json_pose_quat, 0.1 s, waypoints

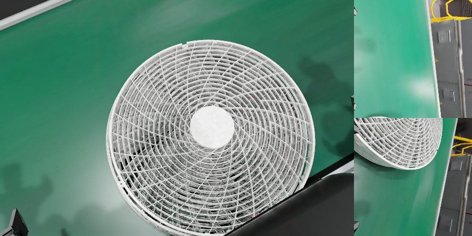R 261 -435 208, 75 31 -58, 39 -92 2, 107. L 360 335 213, 80 -20 -57, -24 -97 0, 107. Camera 167 50 836, 30 -16 -94, -47 -88 0
{"right": {"position": [0.261, -0.435, 0.208], "rotation": [0.085, -0.870, -0.182, -0.450], "gripper": 0.107}, "left": {"position": [0.360, 0.335, 0.213], "rotation": [0.058, 0.879, -0.107, 0.460], "gripper": 0.107}}

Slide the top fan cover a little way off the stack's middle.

{"right": {"position": [0.263, -0.434, 0.207], "gripper": 0.067}, "left": {"position": [0.359, 0.330, 0.212], "rotation": [0.050, 0.869, -0.130, 0.474]}}
